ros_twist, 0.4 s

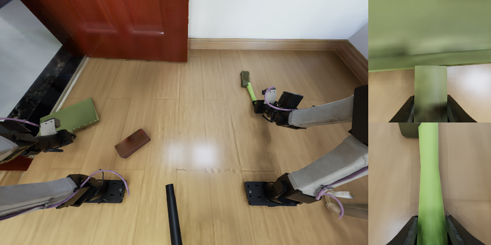R 451 -418 21, 80 6 -60, 6 -100 -2, 23. L 219 574 38, 43 22 -87, 45 -89 0, 24. Camera 64 3 567, 42 1 -91, 1 -100 0

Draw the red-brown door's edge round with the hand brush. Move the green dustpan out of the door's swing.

right_twist: {linear: {x: 0.025, y: 0.027, z: 0.125}, angular: {x: 0.00, y: 0.00, z: 0.00}}
right_gripper: {position: 0.000}
left_twist: {linear: {x: 0.001, y: -0.009, z: 0.137}, angular: {x: -0.02, y: 0.01, z: -0.27}}
left_gripper: {position: 0.000}
